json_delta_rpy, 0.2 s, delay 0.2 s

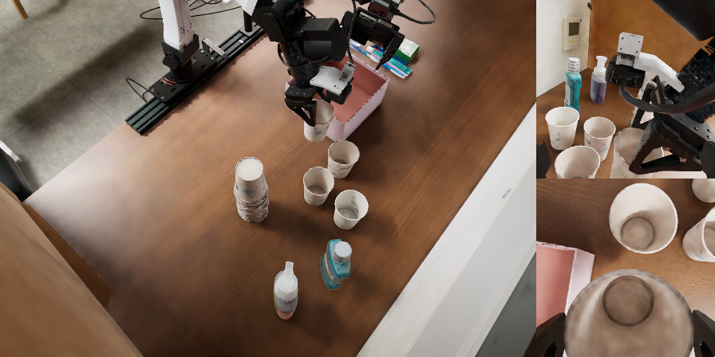R 399 -183 164, 41 4 -91, 16 -99 3, 71. L 407 -69 249, 25 -97 -1, -95 -25 18, 91. Camera 665 -661 871, -30 35 -89, 76 65 0

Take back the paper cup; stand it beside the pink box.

{"right": {"position": {"x": -1.0, "y": -0.1, "z": -10.7}, "rotation": {"roll": -0.2, "pitch": 0.3, "yaw": -0.2}, "grip": 0.68}, "left": {"position": {"x": 0.1, "y": 0.0, "z": 0.0}, "rotation": {"roll": -0.1, "pitch": 0.0, "yaw": -0.1}, "grip": 0.96}}
